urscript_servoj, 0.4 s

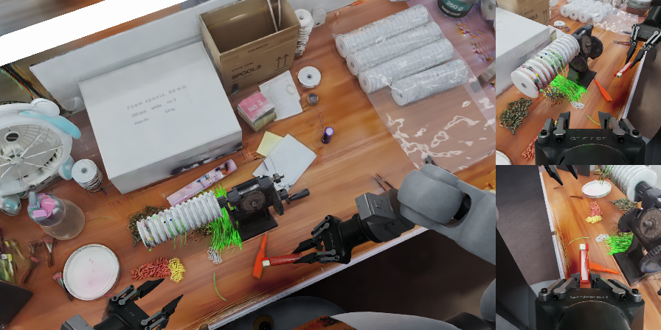R joints -93 37 19 128 10 -32 -51, 212 -85 96, 8 71 -70, 95 -26 -15, 16. L joints 126 -32 -55 -132 -31 24 40, 247 160 146, 28 -69 -67, -88 -47 11, 47. Camera 118 60 1018, 32 -14 -94, -40 -92 0
servoj([-1.6175, 0.6522, 0.3300, 2.2364, 0.1812, -0.5538, -0.8891]) # right
rq_move(215) # right
servoj([2.1972, -0.5654, -0.9627, -2.3012, -0.5365, 0.4228, 0.7007]) # left
rq_move(138) # left

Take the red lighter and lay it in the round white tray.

servoj([-1.1966, 0.7340, -0.0080, 2.1518, 0.0910, -0.6339, -1.0895]) # right
rq_move(255) # right
servoj([1.6540, -0.3355, -0.4049, -2.2496, -0.5778, 0.4634, 0.7214]) # left
rq_move(140) # left
